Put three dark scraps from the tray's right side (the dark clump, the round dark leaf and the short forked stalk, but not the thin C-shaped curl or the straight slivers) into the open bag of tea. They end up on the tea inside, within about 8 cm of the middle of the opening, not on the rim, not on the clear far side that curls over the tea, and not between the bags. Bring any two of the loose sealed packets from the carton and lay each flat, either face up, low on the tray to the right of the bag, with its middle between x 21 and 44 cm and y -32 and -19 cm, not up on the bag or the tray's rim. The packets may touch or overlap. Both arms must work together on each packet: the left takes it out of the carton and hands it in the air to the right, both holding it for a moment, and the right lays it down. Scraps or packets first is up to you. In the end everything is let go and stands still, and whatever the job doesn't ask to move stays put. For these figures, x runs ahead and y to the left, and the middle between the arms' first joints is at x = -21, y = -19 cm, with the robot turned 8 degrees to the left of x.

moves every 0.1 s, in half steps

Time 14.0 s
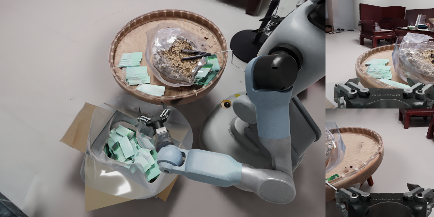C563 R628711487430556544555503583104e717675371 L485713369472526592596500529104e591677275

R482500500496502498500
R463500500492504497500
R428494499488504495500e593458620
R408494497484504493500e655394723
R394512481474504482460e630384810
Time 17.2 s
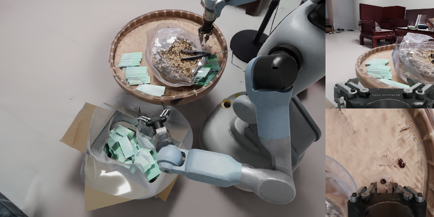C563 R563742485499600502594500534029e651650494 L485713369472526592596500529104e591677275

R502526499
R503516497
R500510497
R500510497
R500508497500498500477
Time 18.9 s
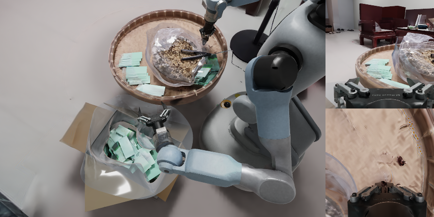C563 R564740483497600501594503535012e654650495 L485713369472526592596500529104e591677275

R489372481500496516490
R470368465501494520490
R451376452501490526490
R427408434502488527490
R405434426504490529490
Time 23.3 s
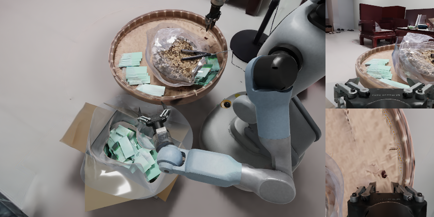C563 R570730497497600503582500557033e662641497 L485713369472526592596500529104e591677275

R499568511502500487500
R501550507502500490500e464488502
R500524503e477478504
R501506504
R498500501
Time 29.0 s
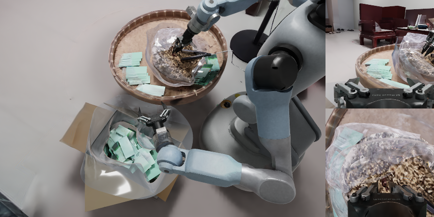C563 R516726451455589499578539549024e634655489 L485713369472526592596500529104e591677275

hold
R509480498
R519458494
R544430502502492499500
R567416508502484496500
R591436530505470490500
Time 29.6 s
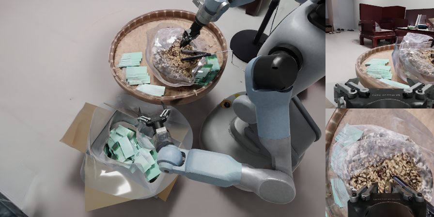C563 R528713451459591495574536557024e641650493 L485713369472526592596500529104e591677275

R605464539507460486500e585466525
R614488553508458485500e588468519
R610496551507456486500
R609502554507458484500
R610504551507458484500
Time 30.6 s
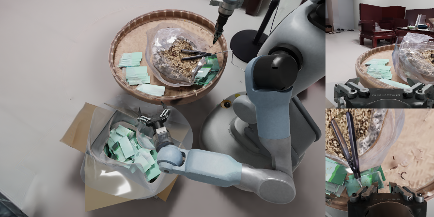C563 R576727470493600494519507598024e647591492 L485713369472526592596500529104e591677275

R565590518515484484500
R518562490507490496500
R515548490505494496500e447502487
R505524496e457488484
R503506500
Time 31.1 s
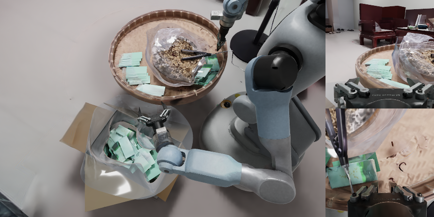C563 R582739469499600500512500599024e635591489 L485713369472526592596500529104e591677275

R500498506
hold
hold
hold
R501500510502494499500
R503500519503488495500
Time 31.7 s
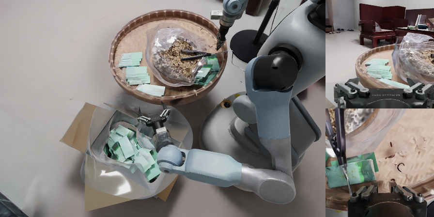C563 R582739470498600501510500599024e635591489 L485713369472526592596500529104e591677275

R505498527505484490500e454472471
R505498530506482489500e445466463
R503498531508486491500
R505500522505490493500
R502500511502494496500
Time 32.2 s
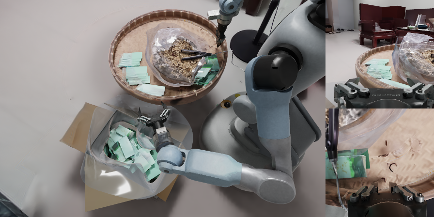C563 R583739477506600505497495600024e626586483 L485713369472526592596500529104e591677275

Re484490487
Re487490488
hold
hold
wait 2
R497514500496496501500
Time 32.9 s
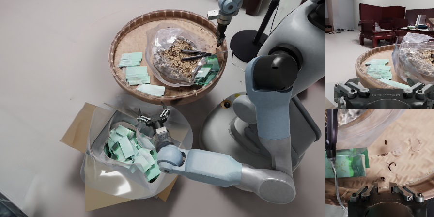C563 R583739477506600505495495600024e624586482 L485713369472526592596500529104e591677275

R497528500493494501500
R501536502494496500500
R501534502494496500500e477520498
R500524500e478508493
R503514503
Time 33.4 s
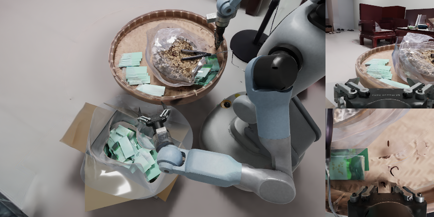C563 R582746477506600501492500600024e621590483 L485713369472526592596500529104e591677275

R502510499
R503510497
R503508497500498500481
R503508497500498500481
R502508493497500500488
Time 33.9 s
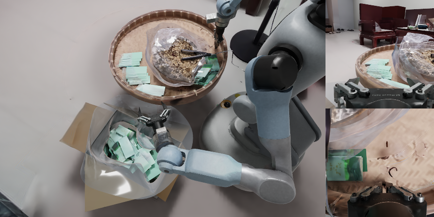C563 R582746478505600502491499600009e621590483 L485713369472526592596500529104e591677275

R505506493
R506506495
R506504495
R506504495
R506504495
R506504495
R506504495
R506504495
R506504495
R506504495
R506504495
R506504495
R506504495
R504492499500500497519
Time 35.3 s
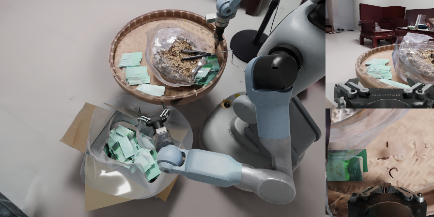C563 R582746478506600501491500600005e621590483 L485713369472526592596500529104e591677275

R504478502500498494519
R504476505501494489514
R503480510503492485500
R503486510501494486500
R501488510501496489500e467488473
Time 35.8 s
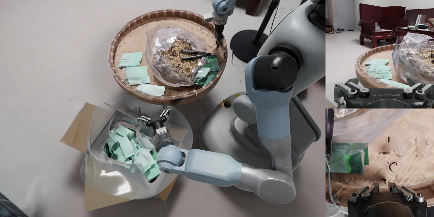C563 R585742478517599501487501599021e617588479 L485713369472526592596500529104e591677275

R499492508502498493500e473490478
R498496507
R501498504
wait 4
R504508505
R507520505502500496500
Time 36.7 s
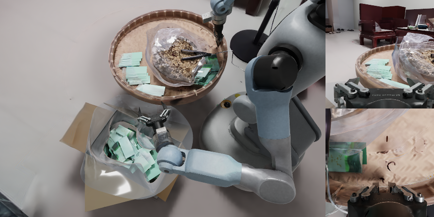C563 R585743480519598503486500599021e614588477 L485713369472526592596500529104e591677275

R507524502
R504520499
R504512502
R502510499
R502508499
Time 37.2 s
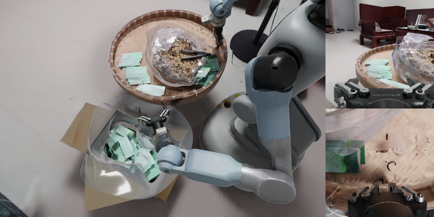C563 R586746480521598503486500599021e612591477 L485713369472526592596500529104e591677275

R502508499
R502506499500500500485e492502494
R502506499500500500485e492502494
R500506494497500500490
R502504493
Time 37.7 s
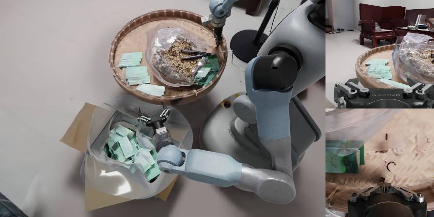C563 R586746480521598503486500599003e611591477 L485713369472526592596500529104e591677275

R502504496
R502504496
R502502496
R502502496
R502502496
R502502496
R500502497
R502502496
R502504496
R500502497
R502502496
R499478498497506503500 L488514486492498497500
R494452500494514505500 L478528474484498493500
R482408507489524509500 L458548451470496489500
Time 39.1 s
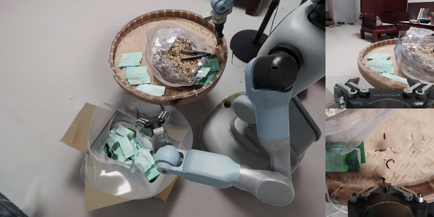C563 R586740480519598498494503600003e615586477 L482717365472535589595499530104e587675273

R475380508486532512500 L447564438459494486500
R454378502489540518500 L440568430454492484500
R444388493490544519500 L442570429454494484500
R432418476491544521500e520442462 L440578430454494484467
R420440468496544520500 L439588432454492484467
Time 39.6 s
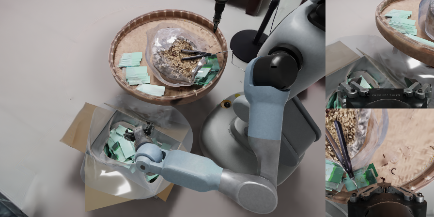C563 R571714476499599484531516594003e626571472 L467736348475571565593499537086e568665268

R409468452497542521500 L442598439456494482475
R396482444498542523500e561542568 L442602447459494483493
R398492437497544521500e696780725 L444608456461494486500
R384492423492548528500e673876713 L450612464465494487500
R366478428492564533500e606850638 L461600476474496488500e409492541
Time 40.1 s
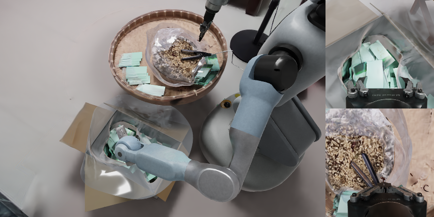C563 R548714460479597486551523583003e637593489 L454762337483592537591500542071e543661273

R359464452493580535500e547784570 L466588485479496491500e423498542
R375486452491576529500e487720519 L475564487485498495500
R395518430488554523500e444654484 L486548493490498495500
R426552435493528514500 L489522496
R448570458497514508500 L494506500
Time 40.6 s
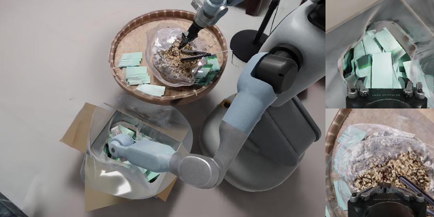C563 R521718448456590498577539551002e633637494 L449775335487595527590500543071e532662280

R470562481498506504500e480582477
R485550489e496580480 Le490482495
R493526492 Le490482495
R496506495 L500500494
R496496501
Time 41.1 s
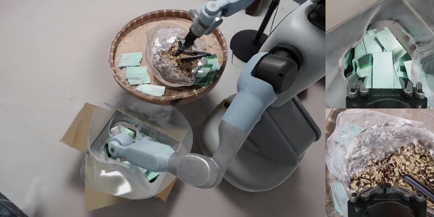C563 R518726446455589498577540549002e631648491 L449774335487595527590501543071e531661280

R497498500
R497498500
R496498501
hold
hold
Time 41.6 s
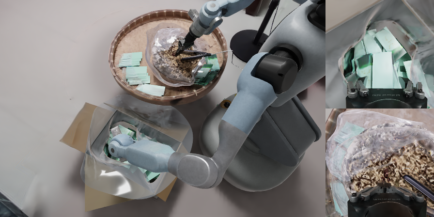C563 R518726446455589499577540549002e631648491 L449775335487595527590500543071e531660280

hold
hold
R500498500500500500519 L495522512
R500498500500500500519 L490544525
R500500500500500500514 L488554529
R500500500500500500505e505524493 L487554527
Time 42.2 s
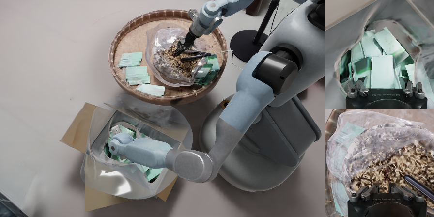C563 R518726446454589499577540550020e632648491 L447783339487595527590501543071e529666285

R505478503e510522497 L489544520
R514462504 L493534514
R515438514 L497516505501498502475
R517428517 L500506503501498502475e494494500
R512438514e515500505 L503502500500500500482e493490498
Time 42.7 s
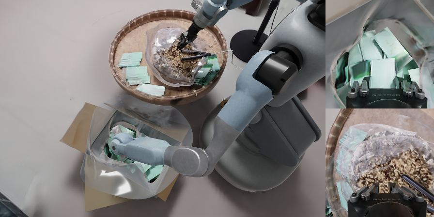C563 R521714448455589498577540549021e635647492 L446788342486595528590501544053e528670290

R509456511e511510501 L500502497497502500494
R508482503 L500502500500500500494
R504496505 L500500500500500500494
R503502503 L502502499500500500504
R503502503
R503502503
R503502503
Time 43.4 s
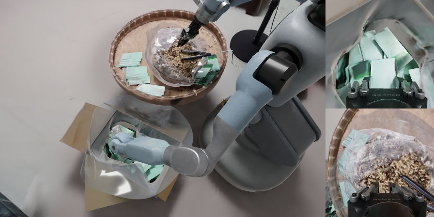C563 R522710448454589498577540549021e636648492 L446788342486595527590501543052e527670289

hold
hold
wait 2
L502476499
L502452499502500499500
L503408503514502498500
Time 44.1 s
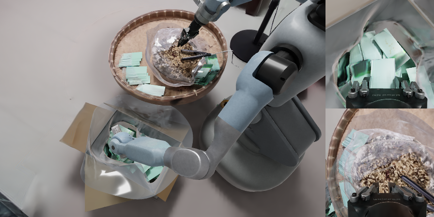C563 R522710449455589499577540549021e637648492 L447782341487595530590499544052e528665286

L508382503524502498500
R500496494498496507500 L515372503529502496500
R501492486496490517500 L525372513533502495500
R503490473492480528500 L535378528539502490500e533454459
R506488464490474535500 L544384542544502486500e532476470
